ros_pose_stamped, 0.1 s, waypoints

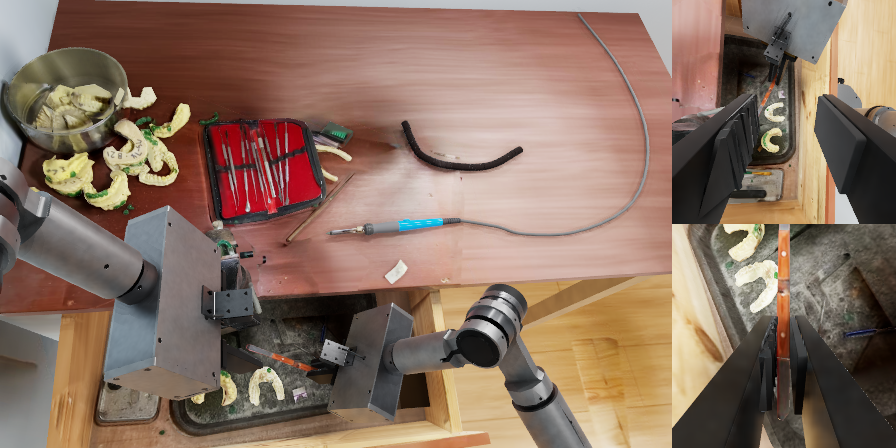R 373 -107 -83, 4 53 -85, 91 -37 -19, 9. L 386 -12 132, -15 -42 -90, -98 -5 19, 40. Camera 298 -62 623, 41 -11 -90, -8 -99 9
right_pose: {position: {x: 0.3728, y: -0.1069, z: -0.0834}, orientation: {x: -0.812, y: -0.516, z: -0.163, w: 0.220}}
right_gripper: {position: 0.0086}
left_pose: {position: {x: 0.3864, y: -0.0124, z: 0.1321}, orientation: {x: 0.721, y: -0.654, z: 0.087, w: 0.212}}
left_gripper: {position: 0.0396}

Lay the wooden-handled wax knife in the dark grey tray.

right_pose: {position: {x: 0.3702, y: -0.0985, z: -0.1194}, orientation: {x: -0.854, y: -0.436, z: -0.152, w: 0.240}}
right_gripper: {position: 0.0043}
left_pose: {position: {x: 0.3852, y: -0.0126, z: 0.1316}, orientation: {x: 0.721, y: -0.654, z: 0.088, w: 0.212}}
